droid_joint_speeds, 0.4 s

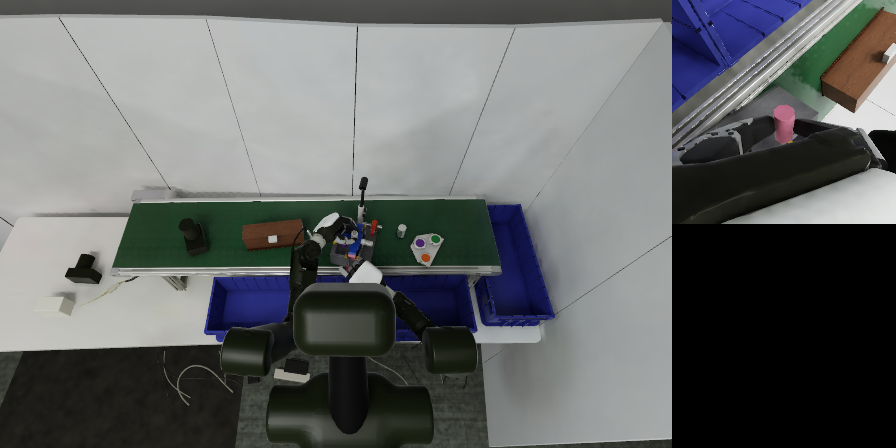R joints -4 -19 37 6 -99 -2 -40, 346 -5 87, 61 50 -62, 17 68 71, 15, tips -4 128 169, -7 163 174, -15 118 112, -34 121 109, -54 124 107. L joints -21 -10 1 6 52 10 -41, 459 -39 126, -15 -84 -53, 98 -19 1, 23, tips 5 132 166, 8 175 171, 20 125 109, 38 127 108, 58 129 106. Camera -161 9 1270, 51 2 -86, -1 -100 -2

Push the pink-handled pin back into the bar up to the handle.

[-0.07, 0.00, -0.02, 0.07, 0.03, -0.03, -0.02, 1.00, 0.000, 0.000, 0.000, 0.000, 0.000, 0.000, 0.000, 0.000, 0.000, 0.000, 0.000, 0.000, 0.000, 0.000, 0.000, 0.00, 0.00, 0.00, 0.00, 0.00, 0.00, 0.00, 1.00, 0.000, 0.000, 0.000, 0.000, 0.000, 0.000, 0.000, 0.000, 0.000, 0.000, 0.000, 0.000, 0.000, 0.000, 0.000]
